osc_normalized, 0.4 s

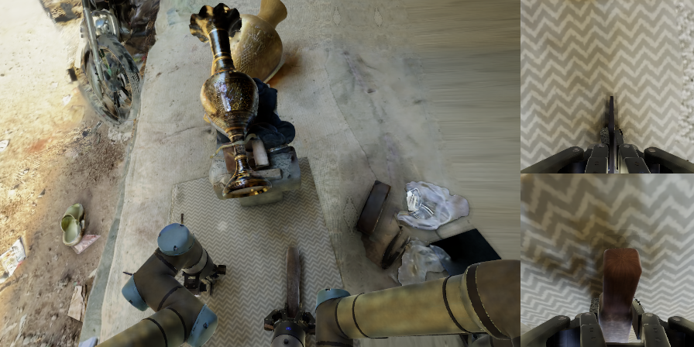R 229 -8 53, 63 -23 -74, 34 94 0, 35. L 383 206 36, 0 -1 -100, 25 97 -1, 8. Camera 33 5 991, 58 -3 -82, -24 -96 -13

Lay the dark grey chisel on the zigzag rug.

[-0.005, 0.000, -0.016, 0.000, 0.000, 0.000, 1.00, 0.003, -0.002, -0.016, 0.000, 0.000, 0.000, 1.00]
